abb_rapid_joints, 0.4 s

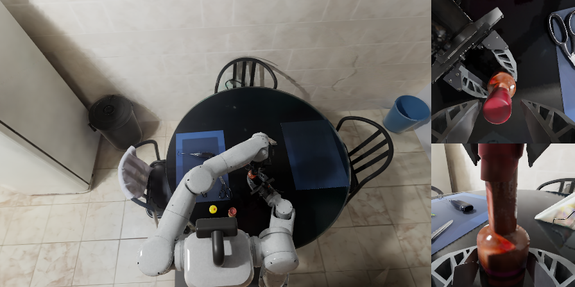R joints -110 -87 111 -101 1 -1 48, 417 -207 56, 85 49 -21, 50 -86 1, 46. L joints -5 -116 22 -38 -11 -39 -75, 416 -204 154, 0 -1 -100, 19 98 -1, 42. Camera -80 -9 1356, 48 0 -88, -5 -100 -2
T_ROB_R: MoveAbsJ [-109.8,-87.4,111.3,-100.8,0.8,-1.4,48.2], vmax, fine, tool0;
T_ROB_R: g_MoveTo 46.4;
T_ROB_L: MoveAbsJ [-5.3,-115.5,21.9,-38.4,-11.4,-39.5,-75.3], vmax, fine, tool0;
T_ROB_L: g_MoveTo 41.5;

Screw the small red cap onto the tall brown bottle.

T_ROB_R: MoveAbsJ [-109.9,-87.3,111.4,-100.9,0.6,-1.1,48.2], vmax, fine, tool0;
T_ROB_R: g_MoveTo 32.8;
T_ROB_L: MoveAbsJ [-6.1,-115.3,21.4,-38.8,-12.1,-39.2,-76.0], vmax, fine, tool0;
T_ROB_L: g_MoveTo 43.8;
